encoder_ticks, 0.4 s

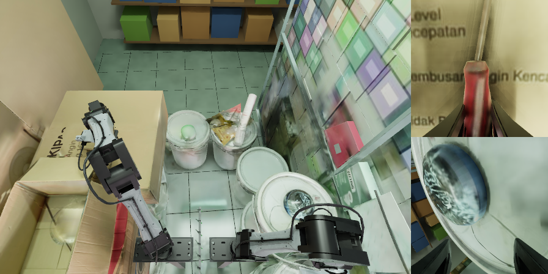R joints -97 117 42 -15 -44 8, 86 -406 73, 69 -8 -72, -69 22 -69, 60. L joints 30 123 102 -62 -14 -58, 367 392 212, 0 28 -96, 100 -1 -1, 24. Camera -94 1 1041, 54 -2 -84, -1 -100 2
948,3378,2524,1873,1548,2138,60,2386,3443,3211,1347,1890,1385,24

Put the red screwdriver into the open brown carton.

877,3343,2628,1751,1607,2105,38,2386,3413,3230,1320,1890,1384,14
